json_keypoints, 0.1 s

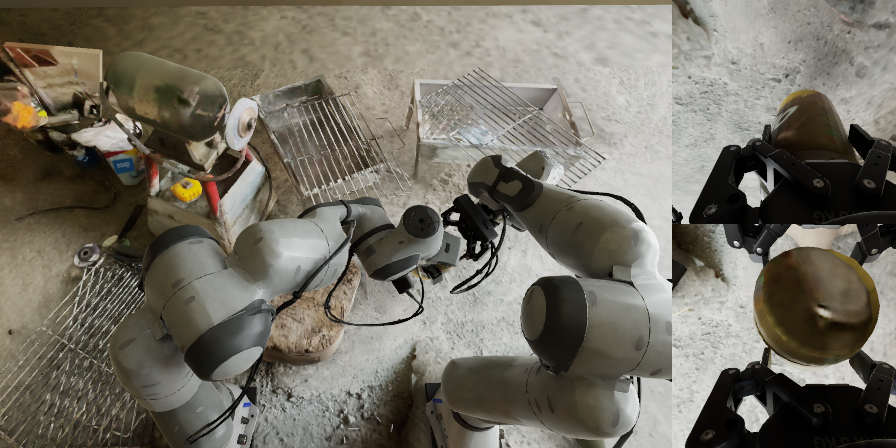R 380 -292 189, -16 46 -87, 88 46 9, 88. L 337 -213 189, 20 -20 -96, 88 46 8, 88. Camera -103 29 1158, 50 -2 -87, -2 -100 1
{"right": {"points": [398.4, -346.8, 294.2, 332.1, -316.6, 184.6, 427.0, -266.7, 193.8]}, "left": {"points": [313.4, -188.8, 304.4, 384.5, -188.4, 193.8, 289.6, -238.3, 184.9]}}

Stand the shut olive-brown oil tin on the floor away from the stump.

{"right": {"points": [392.6, -367.1, 276.9, 324.7, -334.9, 169.0, 419.2, -284.2, 178.3]}, "left": {"points": [316.9, -224.2, 289.7, 389.8, -226.0, 180.3, 295.4, -276.8, 171.1]}}
